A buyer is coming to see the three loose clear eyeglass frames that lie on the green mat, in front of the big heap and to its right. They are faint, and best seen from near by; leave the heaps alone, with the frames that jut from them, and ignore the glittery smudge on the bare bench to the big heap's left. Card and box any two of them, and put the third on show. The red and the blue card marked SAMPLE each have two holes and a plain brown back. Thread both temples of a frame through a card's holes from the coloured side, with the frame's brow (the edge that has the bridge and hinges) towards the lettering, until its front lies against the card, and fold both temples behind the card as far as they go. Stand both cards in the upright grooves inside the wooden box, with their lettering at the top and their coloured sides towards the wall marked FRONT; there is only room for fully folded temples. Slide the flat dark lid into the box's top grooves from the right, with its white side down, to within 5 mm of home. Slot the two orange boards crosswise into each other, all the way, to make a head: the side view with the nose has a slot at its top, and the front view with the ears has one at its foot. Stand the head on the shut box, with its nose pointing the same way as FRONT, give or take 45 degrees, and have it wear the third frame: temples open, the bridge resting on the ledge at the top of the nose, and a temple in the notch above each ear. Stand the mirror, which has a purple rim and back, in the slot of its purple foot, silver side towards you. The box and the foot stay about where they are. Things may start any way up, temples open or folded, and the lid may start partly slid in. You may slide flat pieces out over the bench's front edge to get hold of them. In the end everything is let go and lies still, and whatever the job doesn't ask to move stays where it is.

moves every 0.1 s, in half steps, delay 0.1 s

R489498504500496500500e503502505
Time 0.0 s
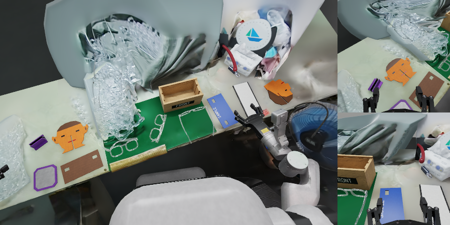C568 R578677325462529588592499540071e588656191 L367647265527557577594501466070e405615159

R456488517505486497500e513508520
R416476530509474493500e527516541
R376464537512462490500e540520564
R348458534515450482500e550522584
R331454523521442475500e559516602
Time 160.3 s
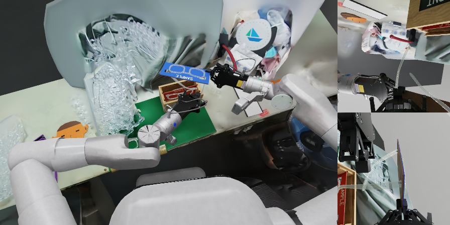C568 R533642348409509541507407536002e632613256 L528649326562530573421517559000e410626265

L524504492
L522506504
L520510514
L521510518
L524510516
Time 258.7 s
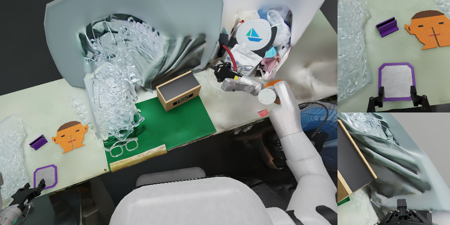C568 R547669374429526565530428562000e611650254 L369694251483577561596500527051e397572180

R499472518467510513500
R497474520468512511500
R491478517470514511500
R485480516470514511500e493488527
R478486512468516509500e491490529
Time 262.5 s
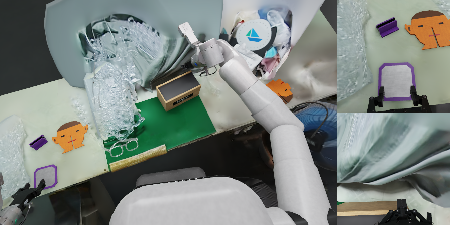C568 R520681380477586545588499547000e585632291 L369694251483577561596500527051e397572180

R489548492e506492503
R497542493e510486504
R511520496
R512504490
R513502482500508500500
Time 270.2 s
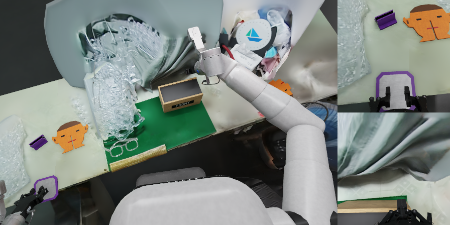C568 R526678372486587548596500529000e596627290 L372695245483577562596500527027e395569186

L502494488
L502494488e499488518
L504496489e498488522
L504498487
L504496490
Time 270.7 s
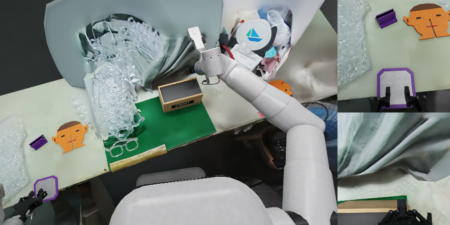C568 R526678372486587548596500529000e596627290 L373694243483577562596500527027e396567188

L502494490
L504496490
L504498489
L502496488
L501496492
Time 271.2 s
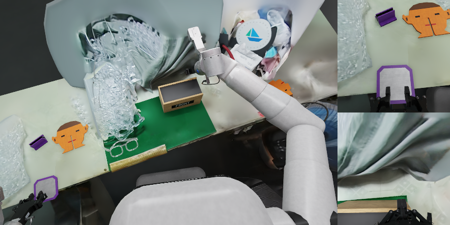C568 R526678372486587548596500529000e596627290 L373693241483576562596500527027e395565192

L501500494
hold
hold
hold
L499500504500502502500e499500504
L496502511499508506500e494504513
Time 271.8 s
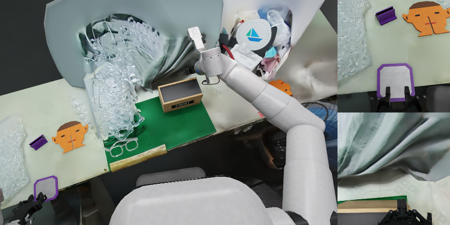C568 R526678372486587548596500529000e596627290 L373693240483577562596500527027e394565196

L494506523498514514500e488508524
L492512535499520520500e482516535
L499516551502524521500e476526545
L505518562506526521500e473534550
L518516570510528522500e473540550
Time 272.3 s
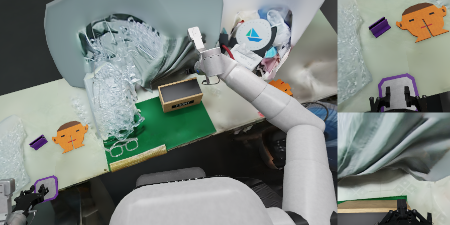C568 R526678372486587548596500529000e596627290 L372695251481572567598517509027e390570204

L530516574515526519500e473548548
L538512574522522514500e474556544
L545508571527518511500e475562536
L546504561530512505500e479566527
L544498550530506501500e481564515
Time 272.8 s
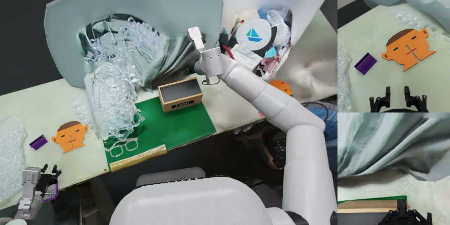C568 R526678372486587548596500529000e596627290 L381696271486553584595530497027e385583213

L535494534531500497500e485562505
L524488523529494495500e488556498
L514488511525492494500e491548494
L508486503523490494500e493540491
L498490498519490495500e496534489
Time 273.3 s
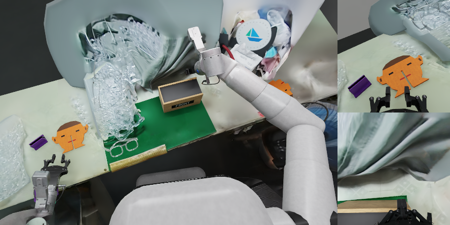C568 R526678372486587548596500529000e596627290 L387691278484530594596527508027e382595214

L497494493513492496500e498524489
L495498493506494499500e499512492
L496500497e501504496
hold
hold
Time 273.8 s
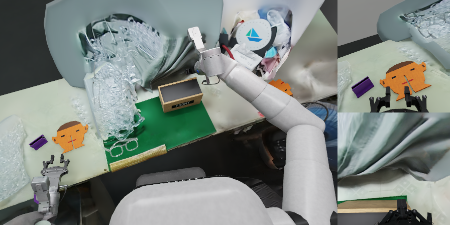C568 R526678372486587548596500529000e596627290 L387690277480524595596525514027e381600212

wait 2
L502500498e500502498
L509502497502502500500e500508488
L519504497506504501500e499518473
L523506496507506505500e501530458
L524506492509504508500e504536444
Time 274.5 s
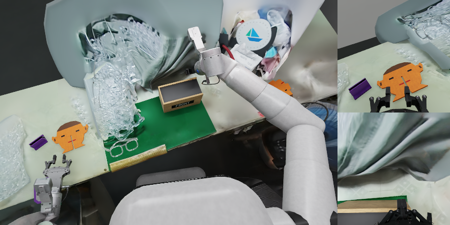C568 R526678372486587548596500529000e596627290 L390691276483521596596526511027e382603206

L524504490512504510500e508542432
L522500488516502515500e515548424
L514500480514500523500e524550411
L504500466511496528500e536546401
L495500459511492532500e546544398
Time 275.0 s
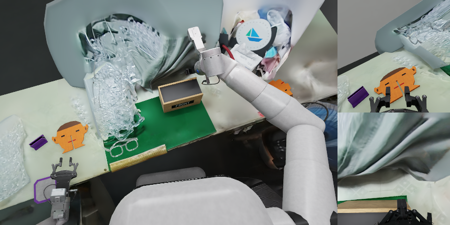C568 R526678372486587548596500529000e596627290 L396691273485507599590542511027e387614187

L486498451508488538500e556542398
L478500441505484543500e568536398
L472502430500482547500e578530402
L465506421495480550500e587524408
L463508412491478553500e592516415
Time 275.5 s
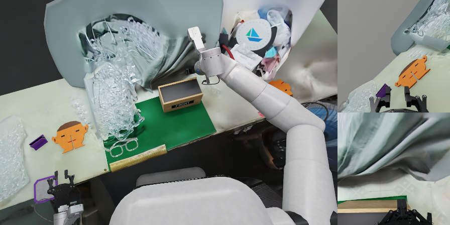C568 R526678372486587548596500529000e596627290 L393690258474495597564574521027e404622163

L462510404487476553500e597510423
L465508398481476550500e599502432
L469508397478476547500e597496442
L473510398476478543500e591494455
L478510405477482539500e581494465
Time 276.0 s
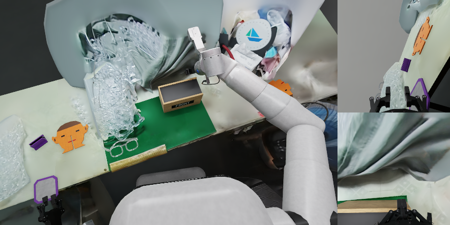C568 R526678372486587548596500529000e596627290 L386693234460496591522597514027e426623148

L483506414478484533500e572492474
L488504427481486525500e558490480
L493502446485490518500e543492487
L498502467490494510500e526496492
L498500486497498506500e511498498
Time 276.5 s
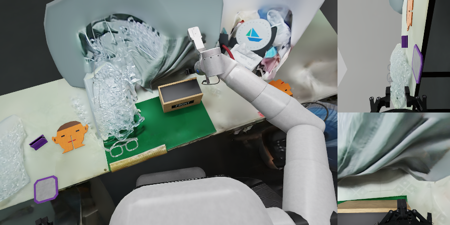C568 R526678372486587548596500529000e596627290 L383694219452500587501600500027e439622142

hold
hold
hold
hold
L496510510
L493518515
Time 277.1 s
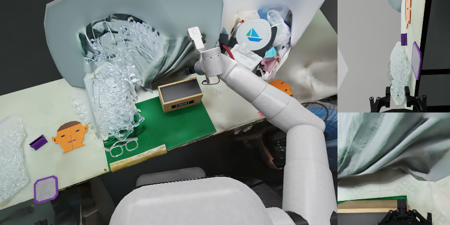C568 R526678372486587548596500529000e596627290 L383694218451500587500600500027e441623143

L493524519
L493526517e521536508
L493526519e525538508
L488520512
L491520515
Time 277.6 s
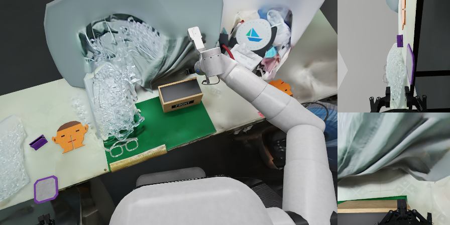C568 R526678372486587548596500529000e596627290 L381700223452499588500600500027e442630145

L493524515
L493526519
L491526519e506530513
L491526519e508530514
L489522514
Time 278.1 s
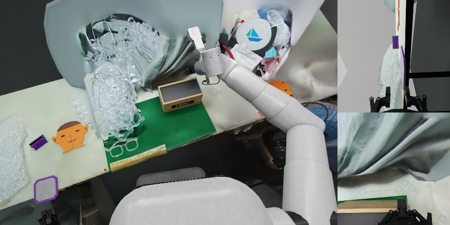C568 R526678372486587548596500529000e596627290 L379706227452500588500600500027e441636148

L491516519
L490512525
L487508528
L485508528
L488508522
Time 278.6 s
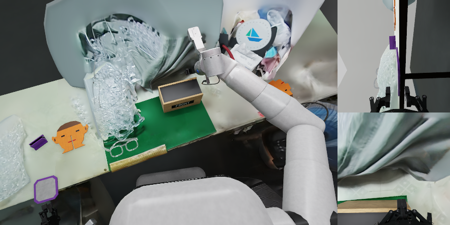C568 R526678372486587548596500529000e596627290 L376709232451500587500600500027e440641150

L488504522
L488502524
L490500523
L493498517
L494498509
